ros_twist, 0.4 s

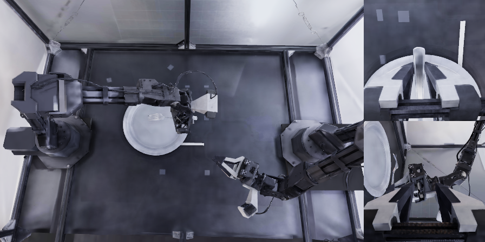R -77 -97 183, 41 91 0, 0 1 100, 29. L 86 -13 80, -1 -22 -97, -100 1 0, 13. Camera -161 0 875, 28 2 -96, 2 -100 -1

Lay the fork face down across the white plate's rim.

right_twist: {linear: {x: 0.000, y: 0.000, z: 0.000}, angular: {x: 0.00, y: 0.00, z: 0.00}}
right_gripper: {position: 0.030}
left_twist: {linear: {x: 0.005, y: -0.028, z: -0.059}, angular: {x: 0.00, y: 0.00, z: 0.00}}
left_gripper: {position: 0.000}
